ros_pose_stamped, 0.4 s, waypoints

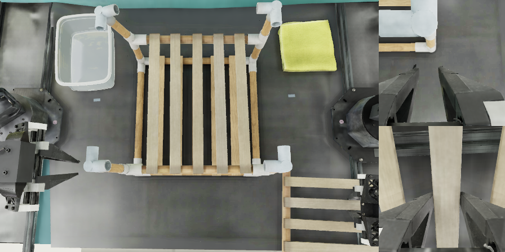R -209 -388 55, 2 -1 -100, -100 4 -2, 23. L -132 240 241, 0 -65 -76, -100 0 -1, 18. Camera -163 -1 811, 20 2 -98, 1 -100 -2
right_pose: {position: {x: -0.2090, y: -0.3879, z: 0.0555}, orientation: {x: -0.693, y: 0.721, z: -0.010, w: 0.007}}
right_gripper: {position: 0.0230}
left_pose: {position: {x: -0.1318, y: 0.2401, z: 0.2409}, orientation: {x: 0.661, y: -0.666, z: 0.247, w: 0.242}}
left_gripper: {position: 0.0177}

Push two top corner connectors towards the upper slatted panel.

right_pose: {position: {x: -0.2155, y: -0.3851, z: 0.0608}, orientation: {x: -0.692, y: 0.722, z: 0.000, w: 0.002}}
right_gripper: {position: 0.0000}
left_pose: {position: {x: -0.1318, y: 0.2401, z: 0.2409}, orientation: {x: 0.661, y: -0.666, z: 0.247, w: 0.243}}
left_gripper: {position: 0.0170}
